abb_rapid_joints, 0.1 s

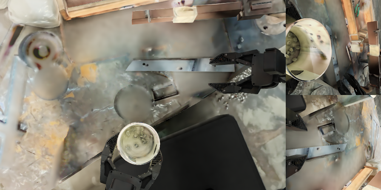R joints 31 -34 8 -124 4 20 44, 277 -105 56, 31 71 -63, 91 -41 0, 53. L joints 21 73 -61 -121 24 -19 30, 183 137 75, 68 -55 -49, -62 -79 2, 94. Camera 208 134 861, 9 -6 -99, -34 -94 2
T_ROB_R: MoveAbsJ [31.2,-33.8,8.0,-123.9,3.7,20.1,43.9], vmax, fine, tool0;
T_ROB_R: g_MoveTo 52.6;
T_ROB_L: MoveAbsJ [21.1,73.1,-61.1,-121.0,23.6,-19.4,29.7], vmax, fine, tool0;
T_ROB_L: g_MoveTo 93.6;

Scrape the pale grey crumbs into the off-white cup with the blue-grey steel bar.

T_ROB_R: g_MoveTo 54.0;
T_ROB_L: MoveAbsJ [15.3,73.0,-56.9,-118.8,31.3,-17.5,23.2], vmax, fine, tool0;
T_ROB_L: g_MoveTo 52.1;
